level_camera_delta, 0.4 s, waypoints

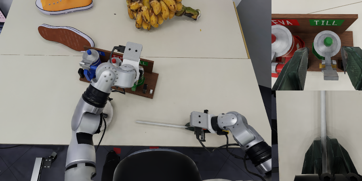R 200 665 133, -61 79 6, 12 2 99, 8. L -8 545 321, 14 77 62, 97 1 -24, 43. Camera 678, 0 92 39, 100 0 0

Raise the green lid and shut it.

R500500500500500500492 L508505492498502499501
